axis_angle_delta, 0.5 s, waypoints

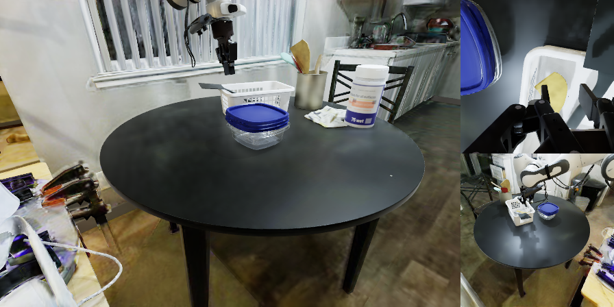R 741 91 197, 3 -18 -98, 31 94 -17, 38. Camera 137 -560 314, 60 65 -46, 73 -69 -2

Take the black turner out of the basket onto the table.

position: 4.8 4.8 -3.3; rotation: 0.70 -0.57 -0.42 11.0; gripper: 3.8
